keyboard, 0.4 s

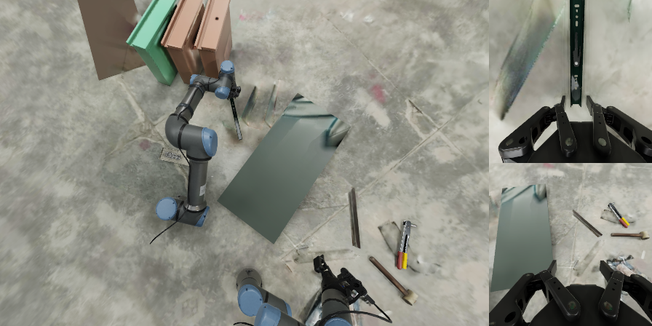R 335 814 -239, 35 89 31, 70 -2 -72, 87. L -94 1214 722, 0 100 0, -98 0 -21, 46. Camera 1230, 0 98 20, 100 0 0

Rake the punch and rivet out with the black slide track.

L> f1 x42
